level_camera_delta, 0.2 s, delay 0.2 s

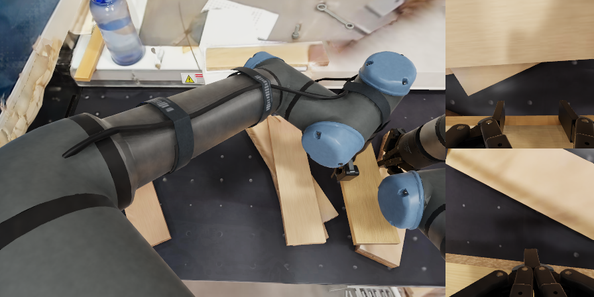R 372 620 303, -7 98 21, 1 21 -98, 0. L 259 627 306, 5 100 -1, 0 1 100, 57. Camera 752, -2 87 49, 100 2 0

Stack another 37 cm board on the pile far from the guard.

R567507466500530501499 L579505494500531498501
